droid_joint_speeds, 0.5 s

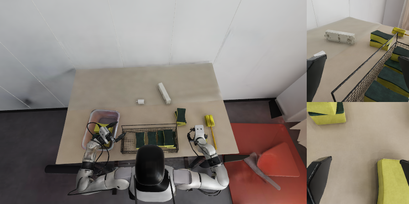R joints 3 -76 -12 -23 93 49 -26, 284 -259 84, 65 4 -76, 8 -100 2, 79. L joints 26 76 31 -17 -75 2 -46, 260 197 216, 66 -75 -8, -75 -66 0, 80. Camera -82 -21 1110, 50 3 -86, 3 -100 -2

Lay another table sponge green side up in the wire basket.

[0.13, -0.26, -0.13, 0.34, 0.06, 0.29, 0.34, 0.00, 0.00, 0.00, 0.00, 0.00, 0.00, 0.00, 0.00, 0.01]
